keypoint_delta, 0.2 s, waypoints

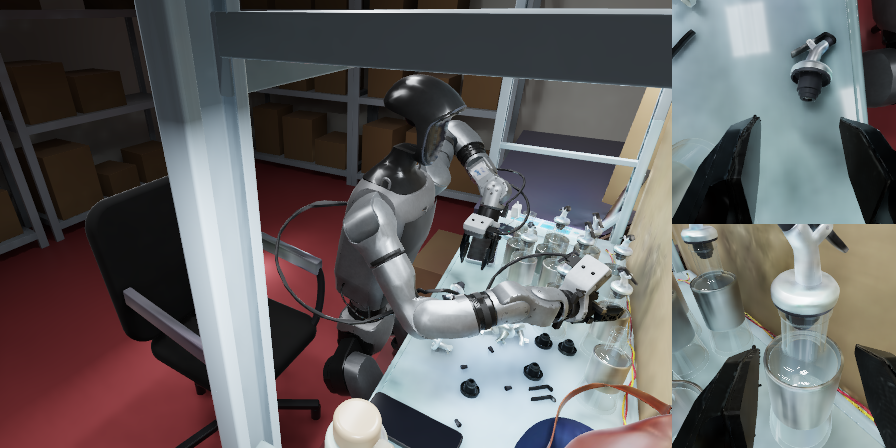R 498 482 614, 92 21 33, 33 2 -94, 51. L 320 528 822, -26 90 -33, -80 -1 60, 44. Camera 610, 0 46 89, 100 0 0

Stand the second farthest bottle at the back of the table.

R520506509500501498498500507 L500489501488497500509496487
